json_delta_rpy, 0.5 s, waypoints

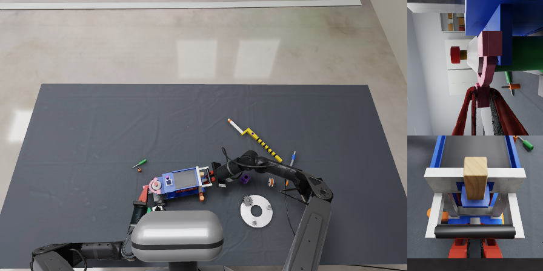R 420 -68 65, -12 70 -70, 99 17 0, 14. L 371 175 117, 98 -14 -13, -13 3 -99, 14. Camera 65 -30 1208, 45 -3 -89, -3 -100 2

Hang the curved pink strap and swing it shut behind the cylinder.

{"right": {"rotation": {"roll": 0.0, "pitch": 0.0, "yaw": -0.1}, "grip": 0.00}, "left": {"position": {"x": -5.1, "y": -6.0, "z": 3.8}, "rotation": {"roll": -0.7, "pitch": -0.4, "yaw": 5.6}, "grip": 0.00}}
